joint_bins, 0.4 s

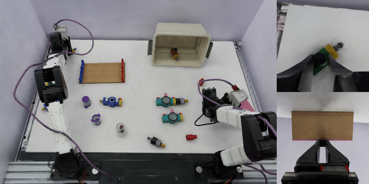R joints 9 83 28 -1 71 53, 270 -414 81, 34 -90 -26, 94 35 -1, 14. L joints 13 146 116 0 3 2, 661 443 51, 86 13 -50, 15 -99 0, 23. Camera -184 49 954, 52 -1 -85, -1 -100 1

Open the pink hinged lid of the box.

109 111 158 64 87 136 0 126 113 128 114 128 129 0
